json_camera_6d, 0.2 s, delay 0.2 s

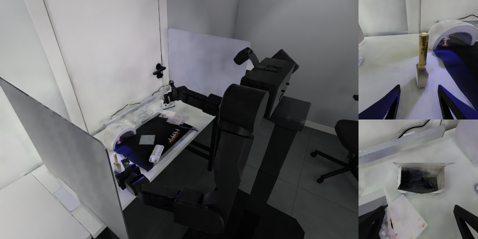R -53 -143 1378, -38 21 90, 85 -30 43, 99. L -272 237 916, -67 -22 71, 72 -39 57, 54. Camera 760, 0 -83 -56
{"right": {"position": [-0.053, -0.143, 1.378], "rotation": [-0.362, -0.930, 0.064, 0.852, -0.303, 0.427], "gripper": 0.099}, "left": {"position": [-0.272, 0.237, 0.916], "rotation": [-0.149, -0.894, -0.423, 0.725, -0.390, 0.568], "gripper": 0.054}}

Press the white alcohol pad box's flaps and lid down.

{"right": {"position": [-0.052, -0.149, 1.381], "rotation": [-0.355, -0.933, 0.065, 0.856, -0.296, 0.424], "gripper": 0.100}, "left": {"position": [-0.272, 0.238, 0.916], "rotation": [-0.150, -0.894, -0.423, 0.725, -0.390, 0.568], "gripper": 0.054}}
